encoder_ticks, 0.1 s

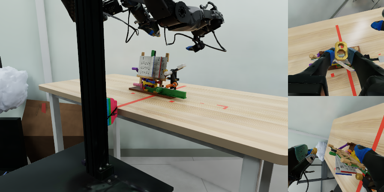R joints 45 13 2 45 75 20 -74, 450 -78 259, 43 86 -29, 26 -42 -87, 93. L joints -51 -25 56 102 -37 44 70, 394 30 272, 72 -17 -68, -24 -97 -1, 24. Camera -400 -547 230, 75 61 -25, 63 -77 0
2563,2190,2076,2560,2899,2272,1201,93,1463,1767,2689,3212,1632,2550,2843,24

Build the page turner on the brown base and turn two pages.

2563,2190,2077,2560,2899,2272,1201,94,1523,1792,2657,3185,1693,2553,2822,0
